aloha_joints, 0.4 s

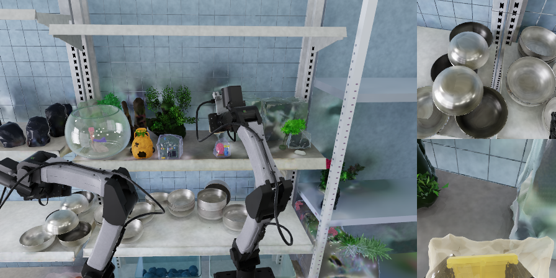R joints 13 69 110 -65 2 -1, 287 -165 469, 90 18 -40, 21 -98 3, 31. L joints 74 66 77 -77 54 59, 188 395 297, 84 0 -55, 2 -100 3, 94. Camera -720 5 833, 91 -13 -38, -14 -99 1
[1.293, 1.151, 1.337, -1.344, 0.939, 1.034, 1.00, 0.230, 1.206, 1.927, -1.132, 0.033, -0.024, 0.33]

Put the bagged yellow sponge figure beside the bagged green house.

[1.293, 1.151, 1.337, -1.344, 0.939, 1.034, 1.00, 0.690, 1.244, 1.912, -1.151, 0.747, 0.309, 0.26]
